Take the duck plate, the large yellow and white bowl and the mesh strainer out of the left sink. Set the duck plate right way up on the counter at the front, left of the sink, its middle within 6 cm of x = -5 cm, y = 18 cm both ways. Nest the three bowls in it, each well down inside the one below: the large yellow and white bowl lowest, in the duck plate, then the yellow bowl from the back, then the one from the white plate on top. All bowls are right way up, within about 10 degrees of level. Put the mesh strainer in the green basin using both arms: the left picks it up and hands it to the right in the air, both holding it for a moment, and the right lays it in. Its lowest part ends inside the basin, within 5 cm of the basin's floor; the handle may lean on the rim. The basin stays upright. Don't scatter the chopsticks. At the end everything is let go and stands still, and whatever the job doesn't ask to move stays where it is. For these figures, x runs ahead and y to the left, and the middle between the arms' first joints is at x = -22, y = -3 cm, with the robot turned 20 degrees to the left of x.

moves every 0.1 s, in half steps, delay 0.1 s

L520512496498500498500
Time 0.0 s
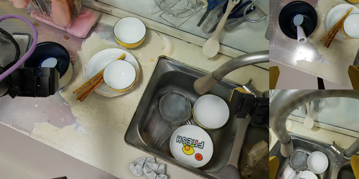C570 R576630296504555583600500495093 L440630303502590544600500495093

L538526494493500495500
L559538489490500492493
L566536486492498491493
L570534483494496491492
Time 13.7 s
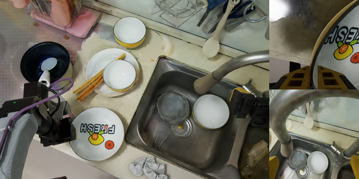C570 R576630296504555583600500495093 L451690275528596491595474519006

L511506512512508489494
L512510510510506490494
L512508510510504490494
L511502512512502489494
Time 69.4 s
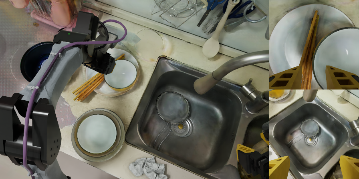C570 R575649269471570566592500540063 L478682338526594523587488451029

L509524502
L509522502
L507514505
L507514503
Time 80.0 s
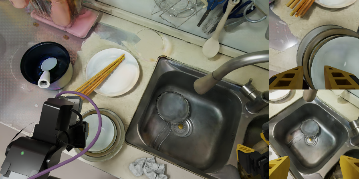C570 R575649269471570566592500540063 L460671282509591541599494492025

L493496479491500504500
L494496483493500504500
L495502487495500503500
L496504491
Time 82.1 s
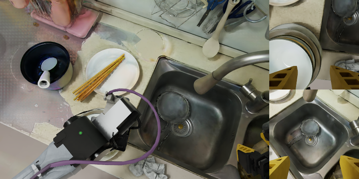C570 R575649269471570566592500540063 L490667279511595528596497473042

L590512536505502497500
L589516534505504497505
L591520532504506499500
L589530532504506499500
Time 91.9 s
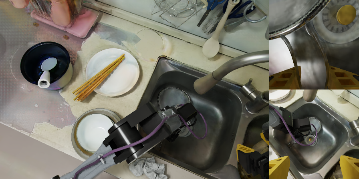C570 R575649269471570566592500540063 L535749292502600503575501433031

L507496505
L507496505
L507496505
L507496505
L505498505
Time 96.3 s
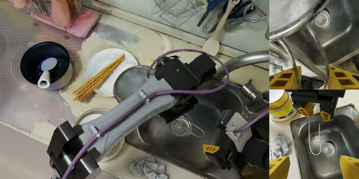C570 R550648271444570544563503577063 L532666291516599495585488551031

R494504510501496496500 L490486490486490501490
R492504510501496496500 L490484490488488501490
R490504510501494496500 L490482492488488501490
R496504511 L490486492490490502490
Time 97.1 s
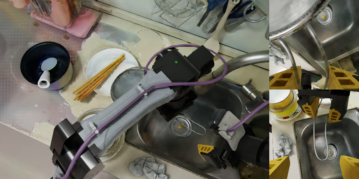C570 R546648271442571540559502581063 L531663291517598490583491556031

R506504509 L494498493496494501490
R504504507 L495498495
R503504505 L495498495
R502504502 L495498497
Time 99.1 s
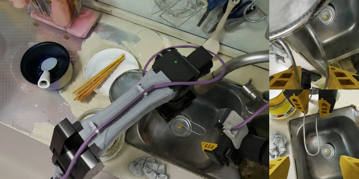C570 R550653273441569542560503580063 L530664290516598488581494558031

R467512519512490510500 L500494500
R468506523513492505500 L500494500
R472504524511498506500 L500496500
R478500523509502504500
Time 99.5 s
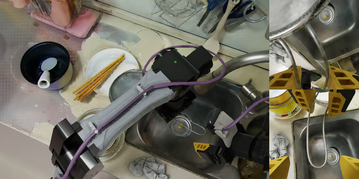C570 R546658274436567538554504584063 L530663290517598488581493558031

R482498520507504505500
R485498517507504503500
R489498515505504503500
R491500514
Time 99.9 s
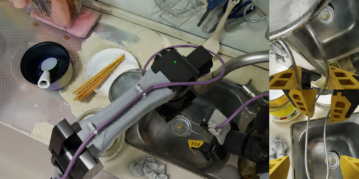C570 R543660276435565539554503584063 L530663290517598488581493558031

R491500514
R490502512
R494498510
R498496509506502499500
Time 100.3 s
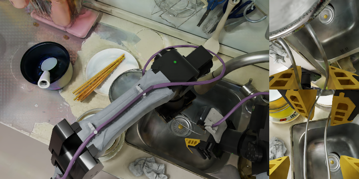C570 R541661278435565539554504584063 L530663290517598488581493558031

R499492506506502499500
R499494504
R498494502
R498494502
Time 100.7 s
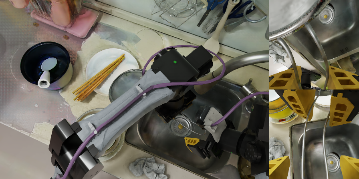C570 R541661278435565540555504584063 L530663290517598488581493558031

R498494502
R500496502
hold
R500498502500500500460
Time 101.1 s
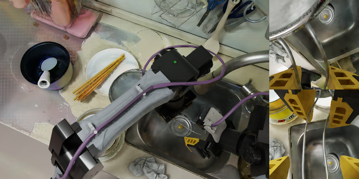C570 R541661278435564541555502584063 L530663290517598488581493558031

R500498502500500500460
R500498502500500500460
R500498502500500500473
R500498502500500500474
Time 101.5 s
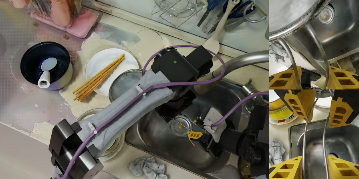C570 R541661278435564541555502583027 L530663290517598488581493559031

R500498502500500500474
R500498502500500500474
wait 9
L500500500500500500514
L500500500500500500514
L498490502502500500518
L497482503504500499506
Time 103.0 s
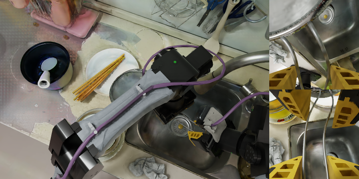C570 R541661278436565541555502583027 L530663290517598488581493558044

R498496498 L491466506509500496509
R498496498 L486452509513500495506
L477436515519500492506
L467428519523500491500
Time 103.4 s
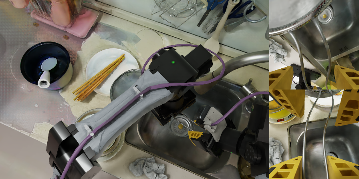C570 R541661279436565541555502583027 L529660289519598490581491558054

L461428527525500493500
L457432528525502493500
L470454523518502496500
L483472518512502499500
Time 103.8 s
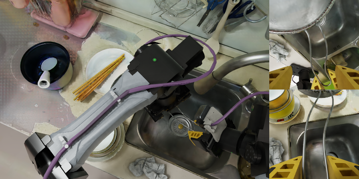C570 R541661279436565541555502583027 L524650292524597499579481558056

L493488514509502502500
L499492513509502502500
L499492513508502500500
L499492513506502501500
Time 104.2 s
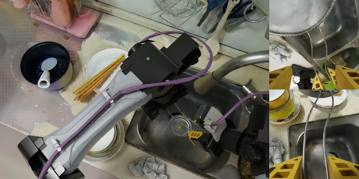C570 R541661279436565541555502583027 L523649292524597501580480557056

L500492510
L500494508
L499502506
L498506502
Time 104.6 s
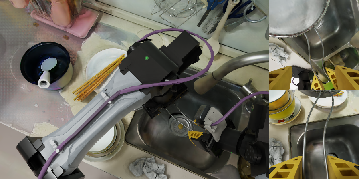C570 R541661279435564541555502583027 L523647293525597503580478556056

L500504502
L500504502
L502504502
L502504502
L502506502
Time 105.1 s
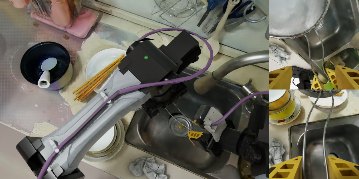C570 R541661278435564541555503583027 L522647293524597504580478556056

L502506502
L502506500
L502506500
R520504490496502493490 L502506500
R540508479491502488490 L502506500
R562514466485502479490 L502504500
R572526456478500474490
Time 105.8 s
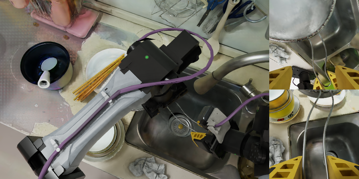C570 R544659278438566543557501582027 L522648294524597503580478556056

R574536445471498467490
R574544437466496466490
R573542431466496464490
R574540427464498465490
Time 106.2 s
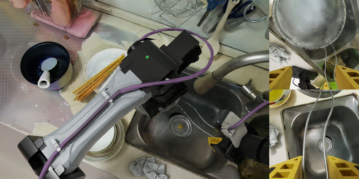C570 R556661273449576540561499579027 L523648294524597503580478556056

R574536425464502465490
R575534422462504467490
R575528420465510469490
R573524421465516473490
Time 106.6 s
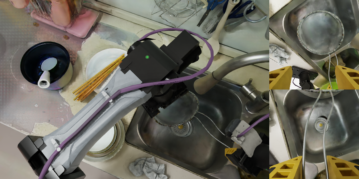C570 R569664266466587535566496575027 L523648294524597503580478556056

R571516419470522476490
R566510418475528477490
R560502418479532480490
R550496420484536485490
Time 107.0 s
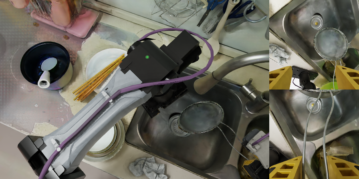C570 R582665257484593532578492562027 L523648294524597503580478556056

R541492426490538490490
R534492431492538493490
R527490437497536495490
R524488442501538496490
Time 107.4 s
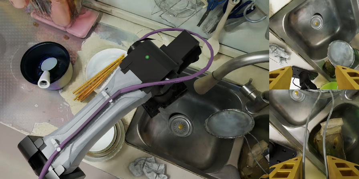C570 R592662247501594535591485539027 L523648294524597503580478556056

R522486448505538497490
R521484455510538498490
R518484461514536497490
R519484463518536496490
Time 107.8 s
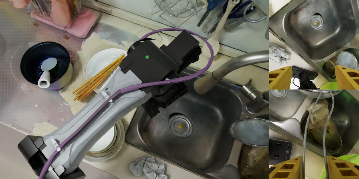C570 R598658238517592536596477513027 L523648294524597503580478556056

R518486468520536496490
R516486472523536495490
R515486476525536495490
R516486478527536492490
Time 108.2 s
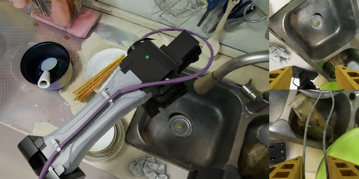C570 R602655231531587538595471488027 L523648294524597503580478556056

R515486483527536492490
R513486485529538492490
R512488487529540492490
R510490488529544494490
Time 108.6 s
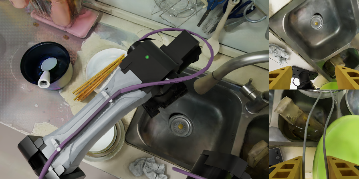C570 R605652226545580539588468465027 L523648294524597503580478556056

R510494490530546496490
R510498492533548499490
R508502490535550501490
R508504490535552503490
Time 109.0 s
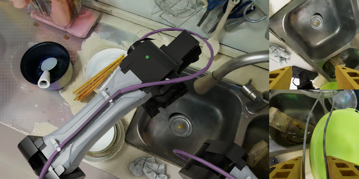C570 R606648224558573536576467443027 L523648294524597503580478556056

R508506488535554503490
R508506488535554503490
R507506484535554503490
R508506482536556505490
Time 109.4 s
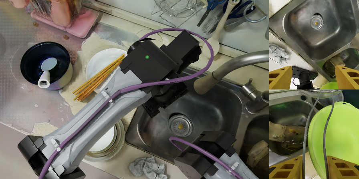C570 R606646223567568528558474423027 L523648294524597503580478556056

R506506480536556505490
R505510476536556507490
R502514473533558509490
R502518469529558510490
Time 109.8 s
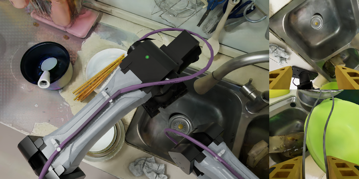C570 R606644222574564520537486408027 L523648294524597503580478556056

R496526464524560515490
R493530459523560520490
R490540453518560527490
R487546450513560532490
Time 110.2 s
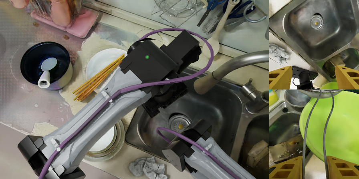C570 R605645220574566510514499401027 L523648294524597503580478556056

R483556448506554538490
R482558445502550538490
R484554446497544533490
R485552450497536531490
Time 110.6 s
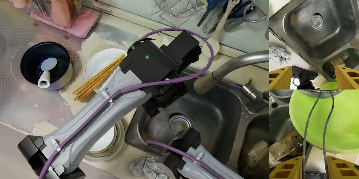C570 R602649218565576501495506400027 L523648294524597503580478556056

R488550455496528529490
R489548459496524528490
R490546465496520528490
R489544470495518526490
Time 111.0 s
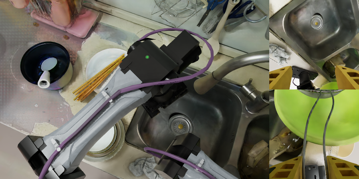C570 R601653215557582496486505401027 L523648294524597503580478556057

R489542470495516526490
R487544470495516526490
R490540472495514524490
R491536475496512519490
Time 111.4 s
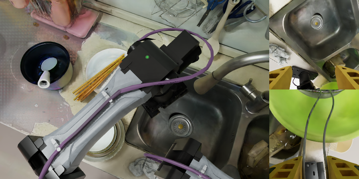C570 R600655213551586494482503402027 L523648294524597503580478556057

R493530477495512515490
R493528479495510513490
R493528479495510513490
R494528481497510513490
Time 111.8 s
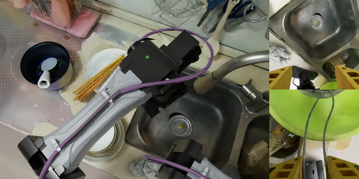C570 R600656213549587493481503402027 L523648294524597503580478556057

R496522480496508511490
R501512484495506505490
R504502489494504501490
R505498493
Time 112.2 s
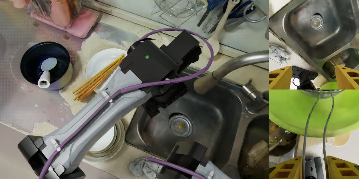C570 R598660211543590491477501403027 L523648294524597503580478556057

R505496495
R503496497
R503496497
R502498500
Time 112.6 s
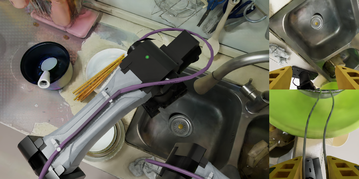C570 R599660211543590489477500403027 L523648294524597503580478556057

hold
R498512502
R494524501
R494528501
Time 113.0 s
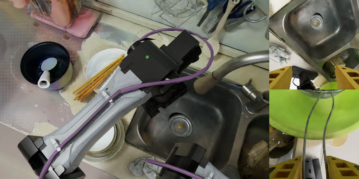C570 R599661210543590489477500403027 L523648294524597503580478556057

R497522503
R500516502
R502514502
R500514502
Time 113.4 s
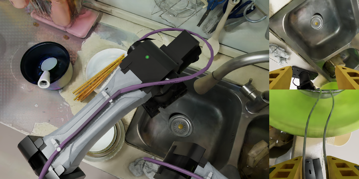C570 R598665211542590490476500403027 L523648294524597503580478556057

R502508502
R502510502
R502510502
R500508502
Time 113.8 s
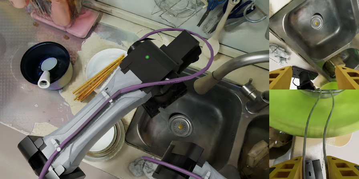C570 R598667211543590489476500403027 L523648294524597503580478556057

R498504502
R498502502
R497502505
R497502505
R497502505
R497500505
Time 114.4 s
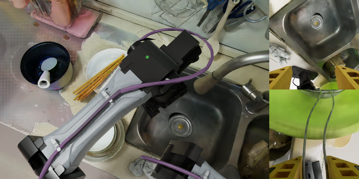C570 R599668210544589489476499403027 L523648294524597503580478556057

R499500504
hold
hold
hold
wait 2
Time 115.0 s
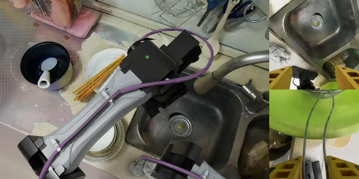C570 R598668210544589489477499403027 L523648294524597503580478556057

R498500502502498500516
R498500502502500500516
R497488503502500500520
R493478504502500502507
